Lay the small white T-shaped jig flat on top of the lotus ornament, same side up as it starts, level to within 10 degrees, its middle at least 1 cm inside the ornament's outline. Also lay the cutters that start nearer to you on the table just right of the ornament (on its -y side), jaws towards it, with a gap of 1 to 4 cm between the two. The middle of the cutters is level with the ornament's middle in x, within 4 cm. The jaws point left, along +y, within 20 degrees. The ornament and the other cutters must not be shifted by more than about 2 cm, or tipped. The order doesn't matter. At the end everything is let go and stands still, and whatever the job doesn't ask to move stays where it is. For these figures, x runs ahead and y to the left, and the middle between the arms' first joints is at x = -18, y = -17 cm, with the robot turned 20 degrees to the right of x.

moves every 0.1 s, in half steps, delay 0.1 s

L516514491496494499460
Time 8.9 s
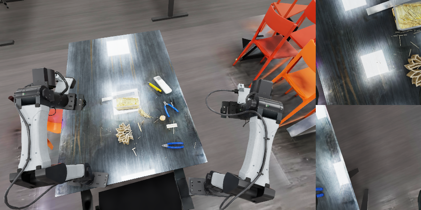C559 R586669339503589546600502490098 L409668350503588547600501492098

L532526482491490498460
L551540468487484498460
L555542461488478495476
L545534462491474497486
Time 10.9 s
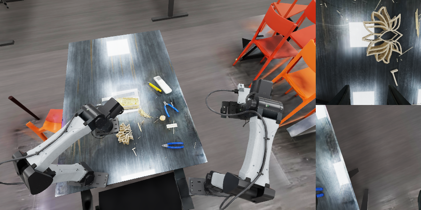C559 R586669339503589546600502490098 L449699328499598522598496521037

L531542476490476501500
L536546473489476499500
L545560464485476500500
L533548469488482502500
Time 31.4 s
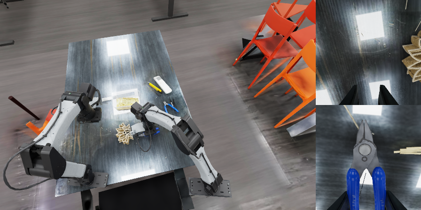C559 R492741343503600497470503595035 L423705345499599511600500505022

R485496513504496505490 L505486509509500495500
R486498510504496505490 L505486509509500495500
R488498510504496505490 L505486509509500495500
R488498510504496505490 L505484509509500495500
R488498510503496503490 L505484509509500495500
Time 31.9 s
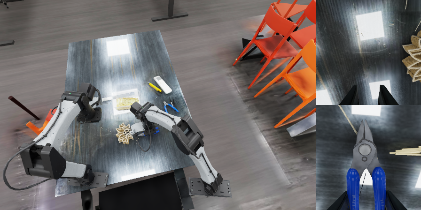C559 R491741344503600498470503595035 L423705345499599511600500505022

R490498507503496503490 L505486509509500495500
R490498507503496503490 L505484509511500495500
R490498509503496503490 L505484511511500495500
R490498509 L505486509509500495500
R490498509503496503490 L505486509509500495500
R490498509503496503490 L505486509509500495500
R490498509 L505486509509500495500
R490498509 L505486509509500495500
R492498509 L505486509509500495500
R495500506 L504486507509500495500
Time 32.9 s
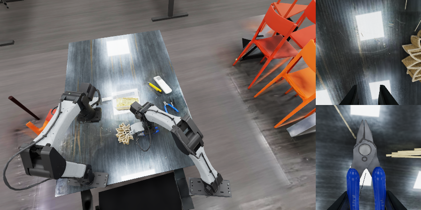C559 R490741344502600499468502595035 L423705345500599512600500505022

R499500502 L504488507507500496500
L504492505
L501496504
L501496504
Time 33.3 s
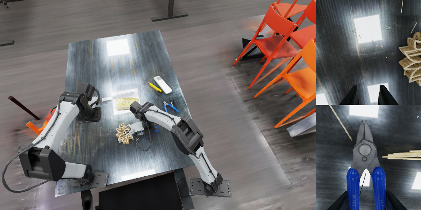C559 R490741345501600500468501595035 L424704346501599514600498505022

L501496504
L501496504
L501498504
R500500500500500500520 L501496504
R500500500500500500520 L501498504
R500500500500500500517 L501498504
L501498504
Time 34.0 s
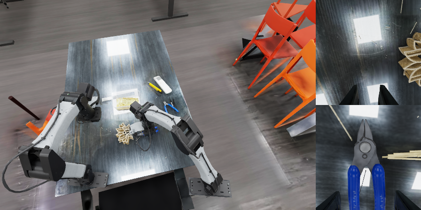C559 R490741345501600500468501595053 L424704346502599514600498505022

hold
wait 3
R500476500
R501452498
R508412491501500502500
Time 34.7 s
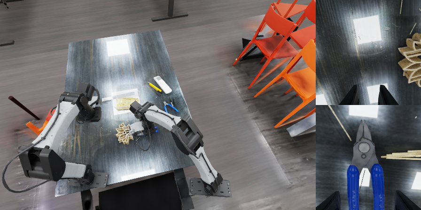C559 R489740345501600500468500595053 L424704346502599515600497505022

R520386482503500503500
R536368466504500507500
R546352457510500512500
R548372452510500512500
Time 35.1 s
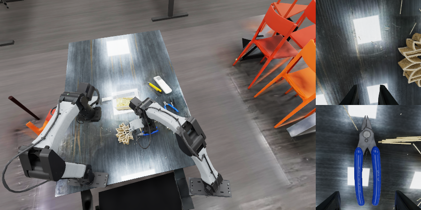C559 R491727344499600502468498595053 L424704346502599515600497505022

R554406449507500508500
R541454461
R526484474
R514494485
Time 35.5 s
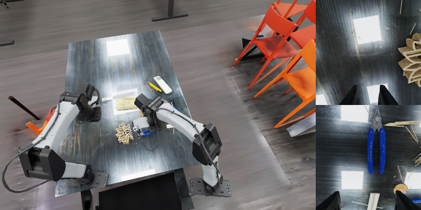C559 R496713339493599507468491594053 L424704346502599515600497505022

R511494488
R509494489
R509494489
R509494489
R509494489
R509494489
R510492491
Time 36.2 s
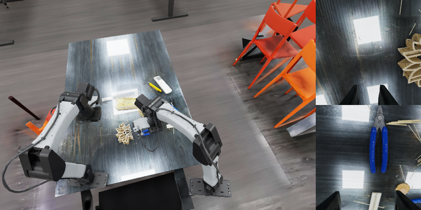C559 R497713338494600506468492594053 L424704346502599515600497505022

R507488494
R503486495
R501488498
R501492498
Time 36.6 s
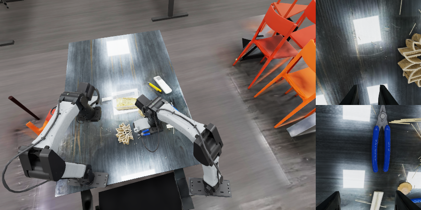C559 R497713338494600506468492594053 L424704346502599515600497505022

R501492498
R501490498
R501492498
R501492498
R501490498
R501492498
R501492498
R501490498
R501492498
R501492498
R501492498
R501492498
R501492498
R501492498
R501494498
hold
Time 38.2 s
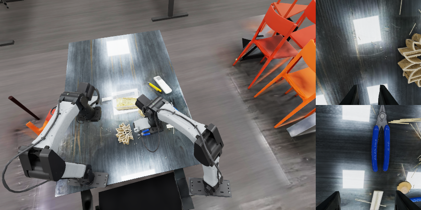C559 R497712338494600507468492594053 L424704346502599515600497505022

hold
hold
hold
hold
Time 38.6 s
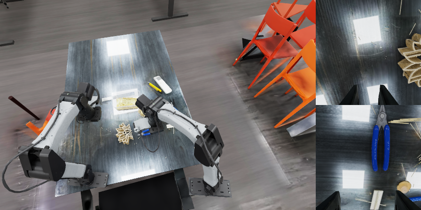C559 R498712338494600507468492594053 L424704346502599515600497505022

hold
hold
hold
hold
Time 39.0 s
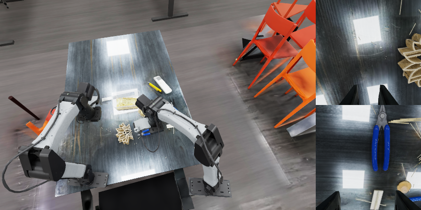C559 R498712338494600507468492594053 L424704346502599515600497505022

done
